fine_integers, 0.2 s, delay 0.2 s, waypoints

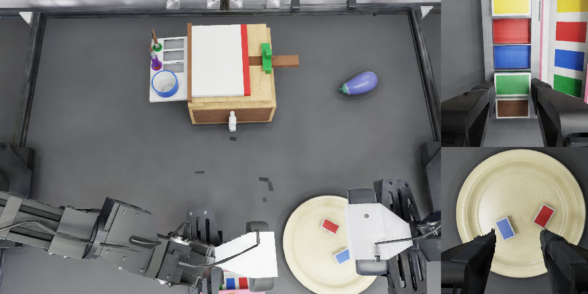R -92 -186 131, 0 35 -94, 100 -1 -1, 37. L -112 24 27, 1 -25 -97, -100 -3 0, 29. Camera -116 8 679, 30 1 -95, -1 -100 -1
-9236,-18564,13126,-20413,-20120,-3584,3745,-11219,2432,2719,21276,-20558,2680,2929

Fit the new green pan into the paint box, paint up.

-9257,-18569,13099,-20394,-20126,-3571,3854,-11208,2134,2406,21245,-20587,2700,2319
